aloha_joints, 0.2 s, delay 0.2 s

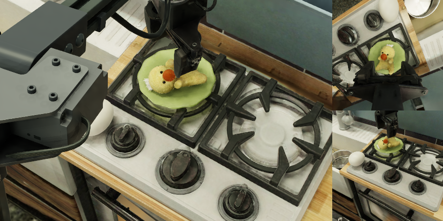R joints 9 14 7 1 67 36, 341 53 90, 0 0 -100, 49 87 0, 55. Camera -3 -145 590, 45 27 -85, 51 -86 0
[0.157, 0.238, 0.118, 0.021, 1.169, 0.635, 0.98]

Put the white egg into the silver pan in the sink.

[0.328, 0.122, 0.290, -0.031, 1.164, 0.799, 1.00]
